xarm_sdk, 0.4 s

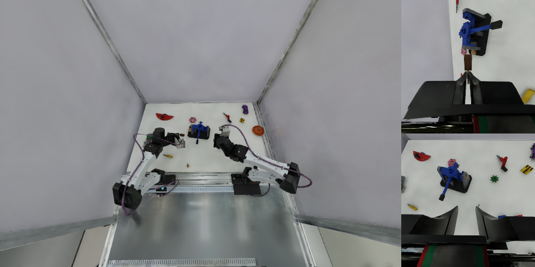R 236 -105 195, 85 21 -49, 17 -98 -13, 45. L 282 177 189, 56 -65 -51, -66 2 -75, 5. Camera -146 2 970, 49 1 -87, -1 -100 -2
right.set_servo_cartesian([236.1, -104.9, 194.9, -165.7, -59.6, -2.6])
right.set_gripper_position(444)
left.set_servo_cartesian([282.1, 177.0, 189.1, -124.4, -24.6, -123.2])
left.set_gripper_position(45)

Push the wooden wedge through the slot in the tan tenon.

right.set_servo_cartesian([227.6, -25.5, 230.4, -145.7, -61.0, -6.4])
right.set_gripper_position(443)
left.set_servo_cartesian([270.2, 149.7, 214.5, -111.9, -13.8, -140.7])
left.set_gripper_position(0)
